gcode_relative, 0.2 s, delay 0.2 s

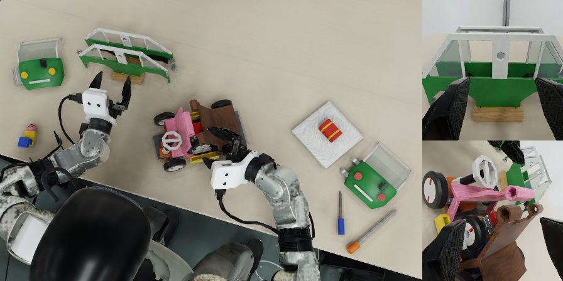R 282 -36 118, 22 91 -34, 70 10 71, 67. L 355 219 105, 98 18 -1, 18 -98 0, 59. Camera 55 -128 928, 28 11 -95, 36 -93 0

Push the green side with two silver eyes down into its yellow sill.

T1 G91 G1 X0.0 Y0.0 Z0.0 A0.0 B0.0 C0.0 S67.7
T2 G91 G1 X19.3 Y5.1 Z2.6 A0.5 B0.0 C0.0 S43.5
